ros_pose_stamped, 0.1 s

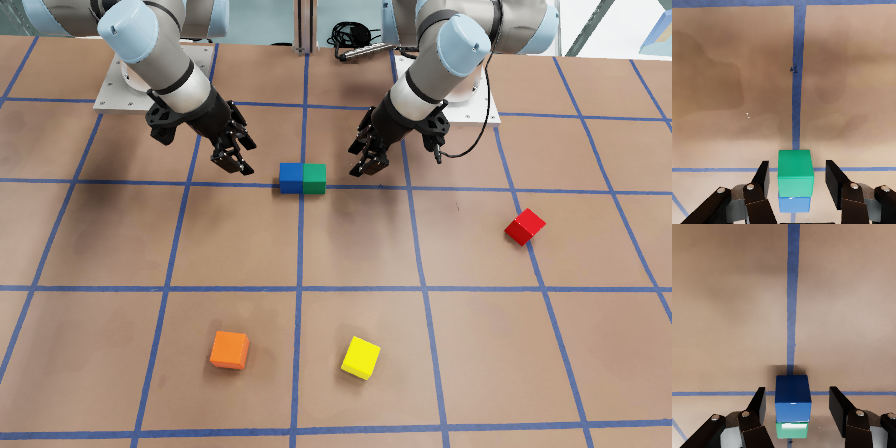R 312 -107 86, 0 42 -91, -100 -1 0, 60. L 310 106 84, 0 -43 -91, 100 1 0, 54. Camera 816 17 706, -50 7 -86, 2 100 6
right_pose: {position: {x: 0.3115, y: -0.1066, z: 0.0856}, orientation: {x: -0.693, y: 0.687, z: 0.154, w: 0.153}}
right_gripper: {position: 0.0598}
left_pose: {position: {x: 0.3103, y: 0.1059, z: 0.0837}, orientation: {x: 0.688, y: 0.692, z: -0.154, w: 0.154}}
left_gripper: {position: 0.0537}

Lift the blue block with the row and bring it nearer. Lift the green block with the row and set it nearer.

right_pose: {position: {x: 0.3112, y: -0.1220, z: 0.1261}, orientation: {x: -0.693, y: 0.687, z: 0.154, w: 0.154}}
right_gripper: {position: 0.0881}
left_pose: {position: {x: 0.3096, y: 0.1217, z: 0.1235}, orientation: {x: 0.687, y: 0.693, z: -0.154, w: 0.155}}
left_gripper: {position: 0.0880}
